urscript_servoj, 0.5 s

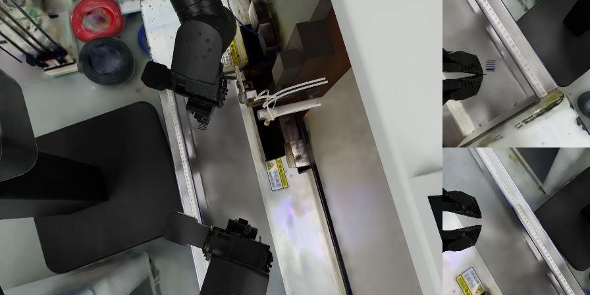R joints -6 -74 37 -119 37 -9 67, 281 -324 128, 1 0 -100, 63 78 0, 14. L joints -78 7 -120 -78 -46 -39 -45, 322 -19 53, 1 0 -100, 63 78 0, 0. Camera 280 -243 887, 6 15 -99, 94 -34 0
servoj([-0.0995, -1.2883, 0.6480, -2.0802, 0.6484, -0.1596, 1.1779]) # right
rq_move(217) # right
servoj([-1.3590, 0.1282, -2.0909, -1.3665, -0.7979, -0.6854, -0.7794]) # left
rq_move(255) # left

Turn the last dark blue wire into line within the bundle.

rq_move(215) # right
servoj([-1.2623, 0.1187, -2.0520, -1.2911, -0.8908, -0.7043, -0.7643]) # left
